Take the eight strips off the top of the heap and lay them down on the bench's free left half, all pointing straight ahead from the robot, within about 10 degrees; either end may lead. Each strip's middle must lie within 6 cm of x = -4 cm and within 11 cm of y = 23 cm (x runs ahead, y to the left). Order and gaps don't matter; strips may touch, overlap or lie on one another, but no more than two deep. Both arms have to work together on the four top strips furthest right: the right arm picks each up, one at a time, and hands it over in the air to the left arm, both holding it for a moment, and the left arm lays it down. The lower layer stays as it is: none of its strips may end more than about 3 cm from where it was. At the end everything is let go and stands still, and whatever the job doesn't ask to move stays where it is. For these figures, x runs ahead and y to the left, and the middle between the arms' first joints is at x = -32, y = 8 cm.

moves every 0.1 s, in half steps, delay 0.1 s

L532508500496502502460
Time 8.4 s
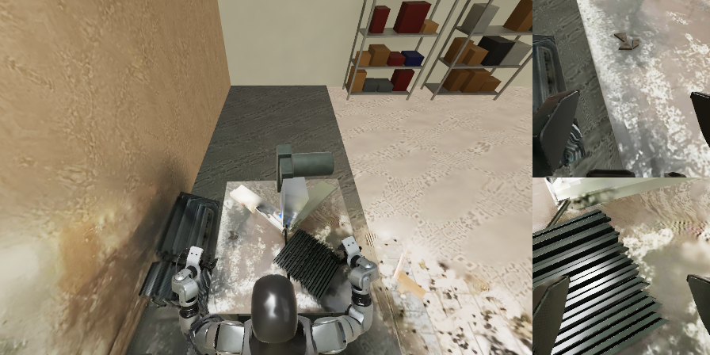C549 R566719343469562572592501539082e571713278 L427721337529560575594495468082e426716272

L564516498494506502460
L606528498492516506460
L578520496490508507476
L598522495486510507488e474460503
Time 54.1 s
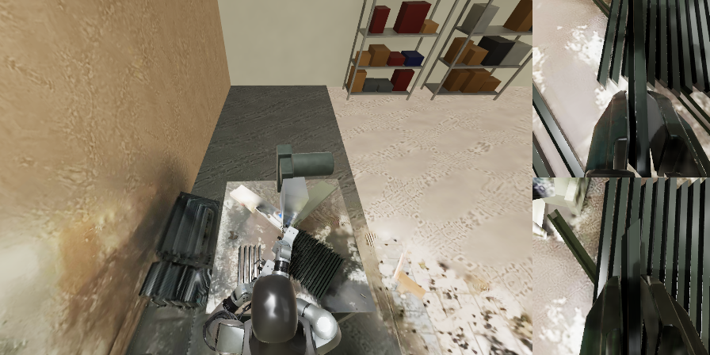C549 R520747360535581548582498443012e502702296 L500748331547559565581500441012e443729279

R500498500500500500513
R502494500500500500510
R504492498
R510478495 L500504502
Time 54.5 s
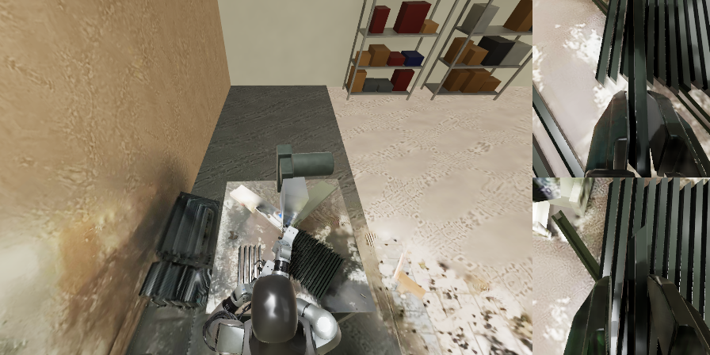C549 R520747360534581548582499443024e502701296 L500748331548559565581500441012e443729278

R516464493 L500510502
R553470483498502498500 L476510497500492500490
R589486473496506498500 L449508491500486502490
R618502463496508498500 L411498481502472500490
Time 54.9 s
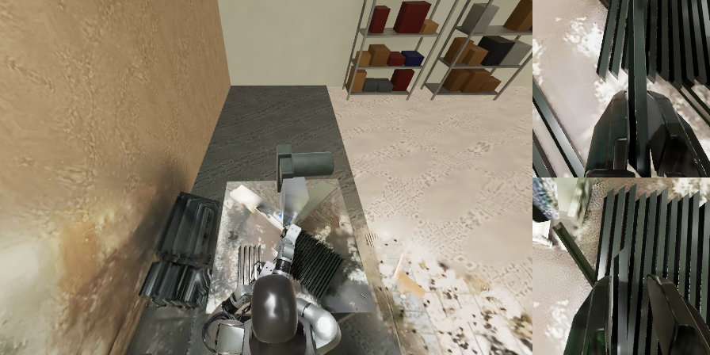C549 R525742360534581549582500443024e503701296 L498750329546560565582499443012e441728275

R628510461496508498500 L389488478504460498490
R630514459498508498500 L364484473506448498490
R624514461500508498500 L356478476508442496490
R612520466500508498500 L348482476510440497490
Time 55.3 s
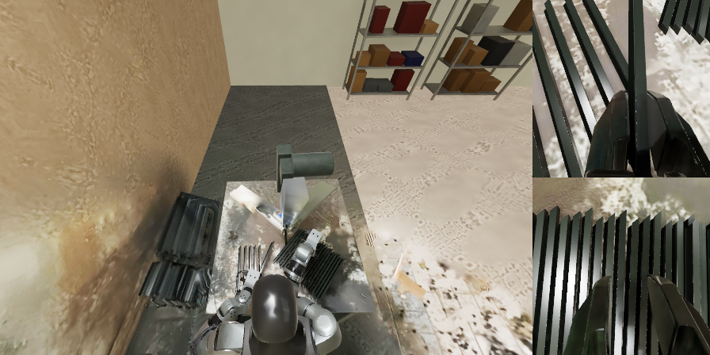C549 R548744353537581546578499438024e511708299 L477752323528563573594499465012e433724259

R597528471 L349482480510442499490
R561542479498504502500 L379508491512452501490
R531556486e510514491 L412536499510462501490
R510542493 L450554501506478504490
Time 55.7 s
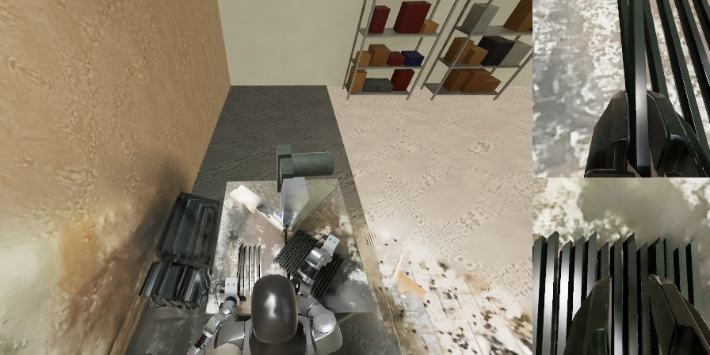C549 R564749349539581545576499435024e521714300 L454753318503560580600498497012e431716243

R508524492 L478556495500490504490
R508508492 L494538494
R506506492 L498520494
R506506492 L498510494
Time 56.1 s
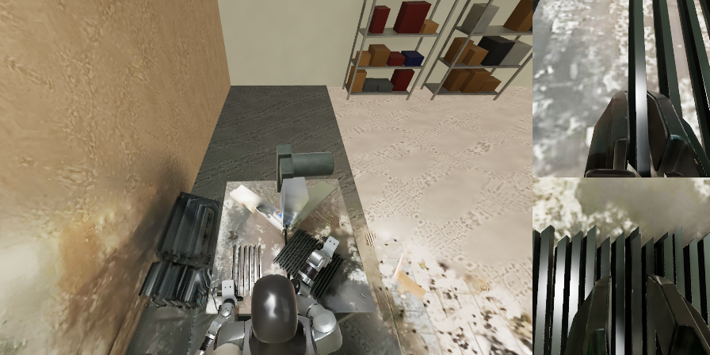C549 R564753350538581545577500436024e520714299 L450760319497558581600499504012e434719241

R506506492 L498506494
R504504494 L498506494
R504504494 L500506494
R504502496 L500506496
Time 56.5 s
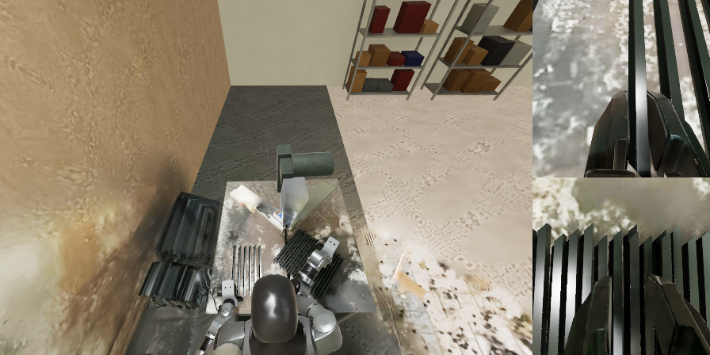C549 R564753349538581544576500435024e520714299 L450760319497558581600500504012e434719241

L498504496
hold
hold
hold
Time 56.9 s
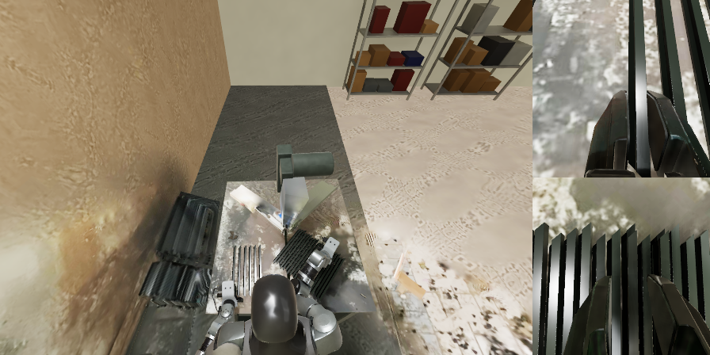C549 R565753349538581544576500435024e520714299 L449761318497559581600500504012e435719240

hold
R500512500 L500500502500500500514
R502524498 L500500502500500500506
R498528502
R492530504
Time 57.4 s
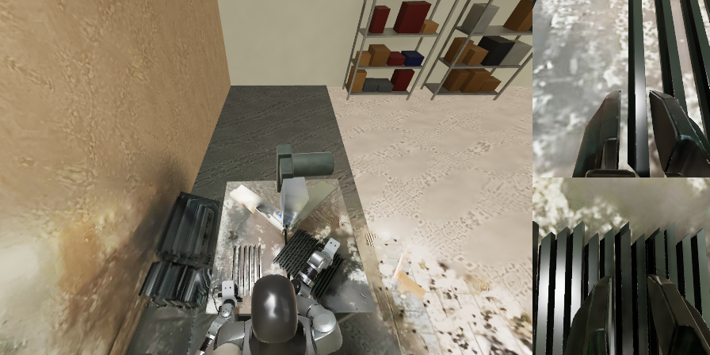C549 R566755348539581543576498434024e520715299 L449760318497559581600500504019e435719240

R492520504
R492516504
R494508504
R494506502
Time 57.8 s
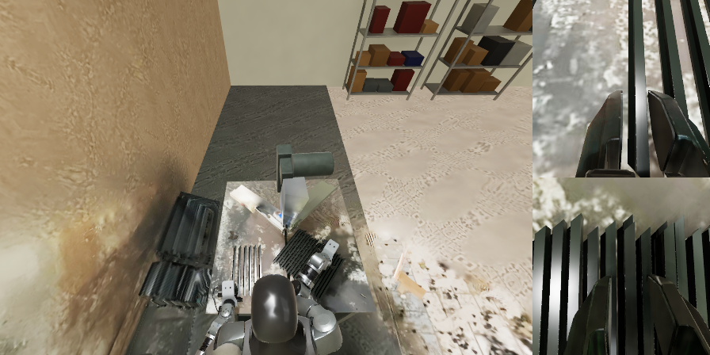C549 R565758348539581544576499435024e520716298 L449760318497559581600500504018e435719241

R494504502
R494504502
R494502502
R494502502
R496502502
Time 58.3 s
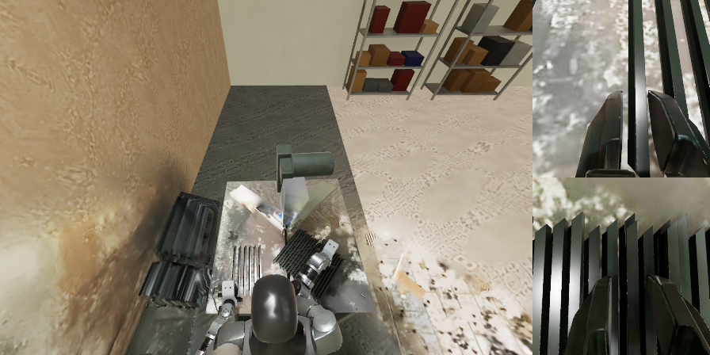C549 R565759348539581544576499435024e520716298 L449761318497559581600500504018e435719241

hold
hold
hold
R500500500500500500482
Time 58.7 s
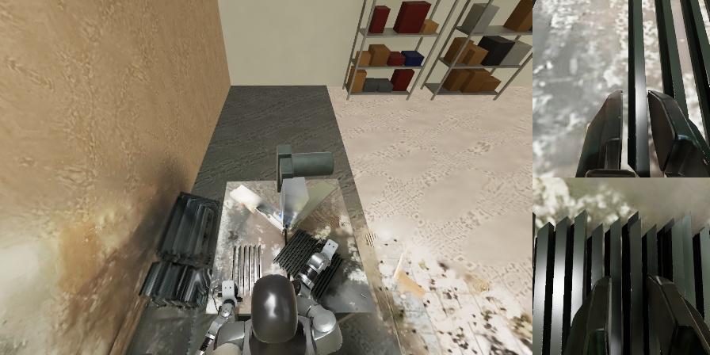C549 R565759349538581544576499435024e520716298 L449761318497559581600500504018e435719241

R500500500500500500482
R500500500500500500492
R500500500500500500494
R500500500500500500494
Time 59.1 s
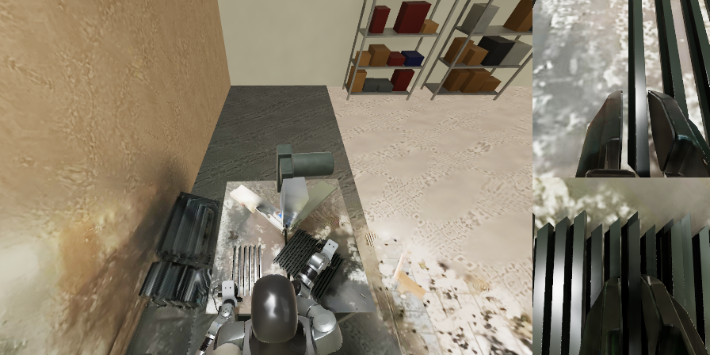C549 R565759349538581544576499435012e520716298 L449761318497559581600500504018e434719241

R500500500500500500494
R492470502 L500470500
R484442503 L500442498500502500500
R441436515500496498490 L532410506502518500500
R399448524500494498490 L561398513502532498500
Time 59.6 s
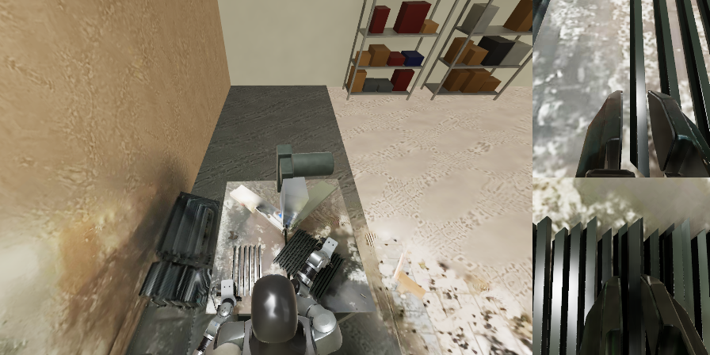C549 R562753350538581544576500435012e518713299 L449755318497559581600501503018e432717242

R368470531500492498490 L605422518500548498500
R368482533500494498490 L631454521498554498500
R374492535500494498490 L647486520496556498512
R374500533500494500490 L651508510490558501512
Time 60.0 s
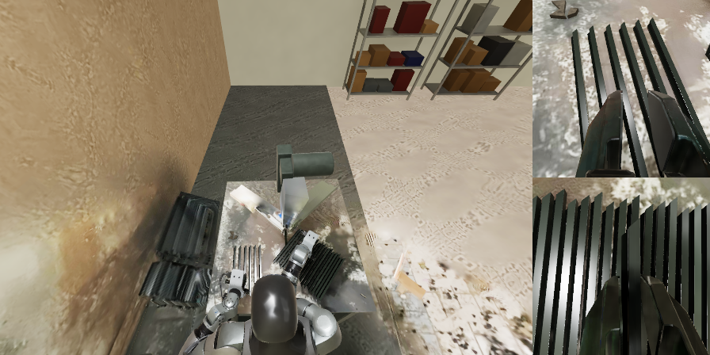C549 R539748355535581546580499440012e507706297 L467740325519555581597501476021e428718255

R401500527500496498490 L637520507488552503507
R417500523 L622522505488546505500
R453500513 L594520503490532505500
R476498507 L574516504492524504500
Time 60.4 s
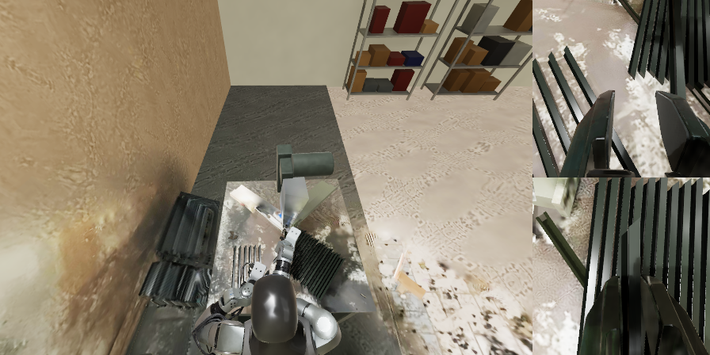C549 R522748359535581547582498442012e503702296 L491739328543556571586500448029e435724275

R494496504 L540514500494512504500
R494494504 L516508499498506504500
R496494504 L504504498
R496494504
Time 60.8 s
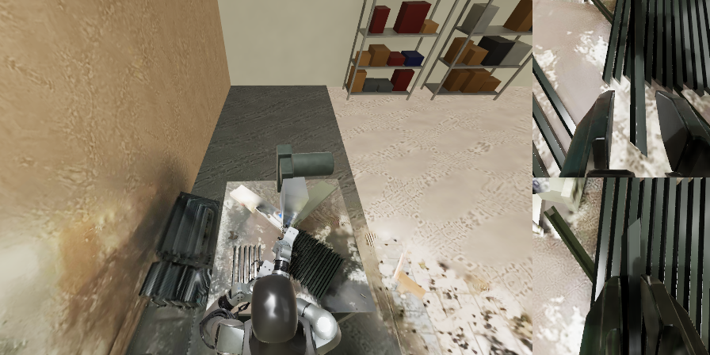C549 R521748360535581546582498442012e503701296 L498742328547559566582500442029e440726281

R496496504
R498496504
hold
hold
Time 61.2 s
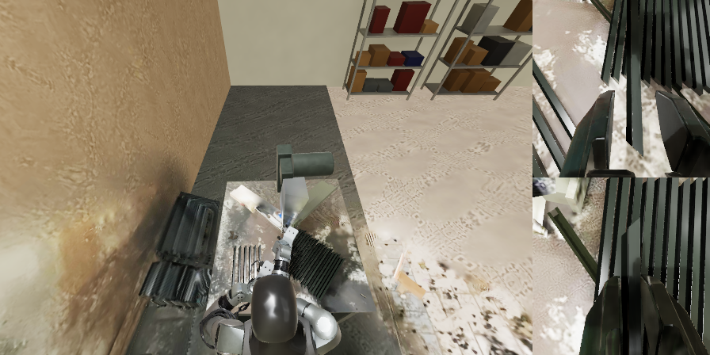C549 R520748360535581547582498443012e503701296 L498742328547559565581500442029e440726281

hold
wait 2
L504514506
L507528514
L507534518
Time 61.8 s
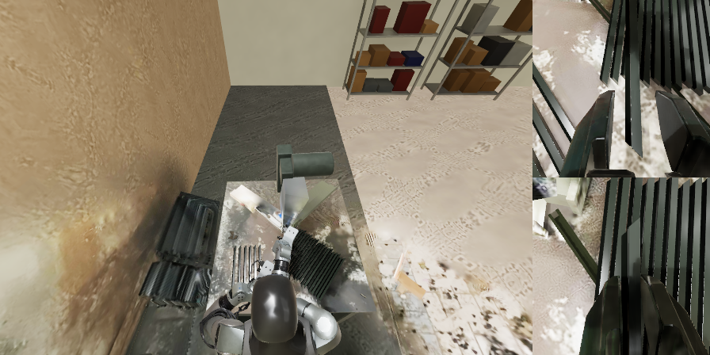C549 R520747360535581547582498443012e503701296 L499743329547559565581500441029e440726281

L507534516
L505522510500500500494
L502510506500500500494
L500502502500500500478
